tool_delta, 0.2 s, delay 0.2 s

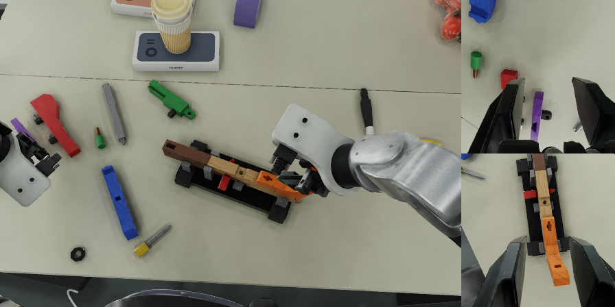R 79 489 201, -50 81 32, 49 -4 87, 31. L -316 596 234, 10 99 8, -70 13 -70, 39. Camera 683, 0 91 41, 100 0 0

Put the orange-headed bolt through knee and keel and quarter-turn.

R494499496498520502501 L460535502500486514501
